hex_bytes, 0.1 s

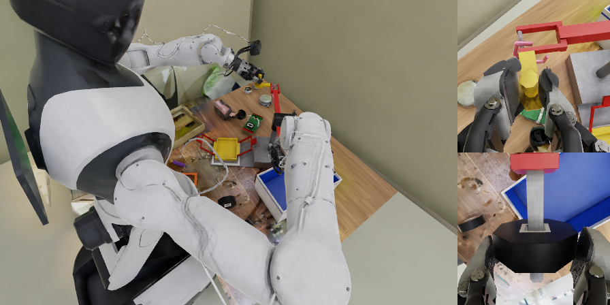R 183 639 431, 3 93 36, 100 0 -7, 79. L 141 642 859, 87 47 -18, -18 -5 -98, 16. Camera 919, 0 81 58, 100 0 0

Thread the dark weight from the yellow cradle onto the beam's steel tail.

821800810800800800AE37FD7E87F280F8017F9E80
